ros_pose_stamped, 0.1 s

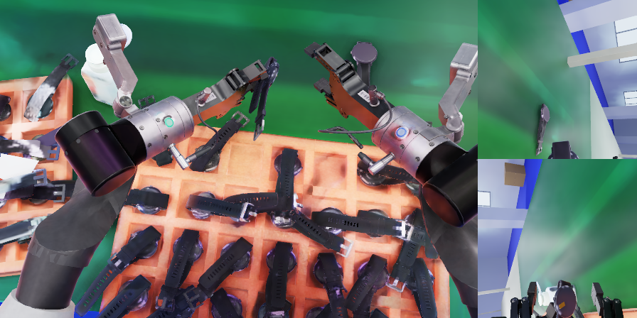R 521 -81 178, 74 57 -37, -21 -32 -92, 63. L 510 11 156, 66 -65 -37, 13 -39 91, 19. Camera 155 7 769, 36 2 -93, 8 -100 0
right_pose: {position: {x: 0.5211, y: -0.0805, z: 0.1780}, orientation: {x: -0.764, y: 0.318, z: -0.279, w: 0.488}}
right_gripper: {position: 0.0631}
left_pose: {position: {x: 0.5099, y: 0.0106, z: 0.1561}, orientation: {x: 0.790, y: 0.248, z: 0.261, w: 0.496}}
left_gripper: {position: 0.0186}

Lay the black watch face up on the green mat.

right_pose: {position: {x: 0.5091, y: -0.0690, z: 0.1882}, orientation: {x: -0.734, y: 0.343, z: -0.259, w: 0.526}}
right_gripper: {position: 0.0639}
left_pose: {position: {x: 0.5169, y: 0.0120, z: 0.1707}, orientation: {x: 0.750, y: 0.285, z: 0.236, w: 0.548}}
left_gripper: {position: 0.0000}
